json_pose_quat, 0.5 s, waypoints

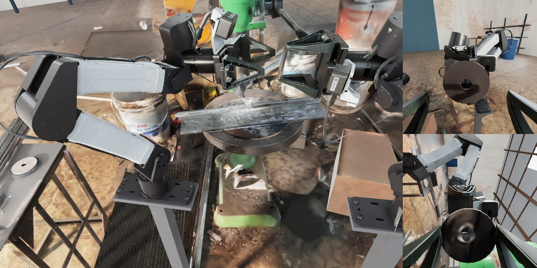R 112 -28 826, -17 98 13, -2 -13 99, 69. L 125 22 827, -18 -98 5, -98 18 2, 98. Camera -413 4 1065, 75 24 -61, 22 -97 -11
{"right": {"position": [0.112, -0.028, 0.826], "rotation": [0.051, 0.070, -0.657, -0.749], "gripper": 0.069}, "left": {"position": [0.125, 0.022, 0.827], "rotation": [0.562, 0.447, -0.522, 0.460], "gripper": 0.098}}

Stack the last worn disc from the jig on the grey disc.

{"right": {"rotation": [0.050, 0.070, -0.658, -0.748], "gripper": 0.054}, "left": {"position": [0.123, 0.000, 0.830], "rotation": [0.563, 0.447, -0.523, 0.459]}}
